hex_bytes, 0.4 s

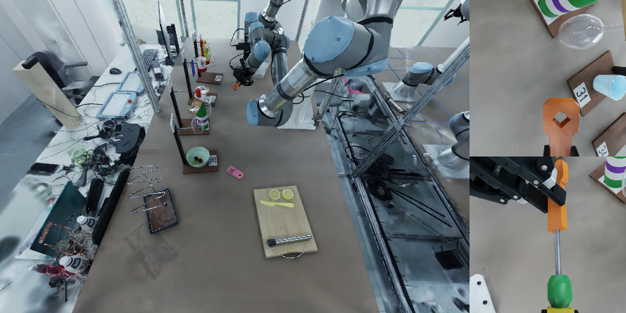R 107 730 1207, 1 90 -43, -82 26 51, 24. L 42 722 1090, -32 85 41, -73 -50 47, 22. Camera 996, 2 80 59, 100 -2 0

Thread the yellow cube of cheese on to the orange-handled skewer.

8B27FC84880A8167FB912800800800800800800FFB
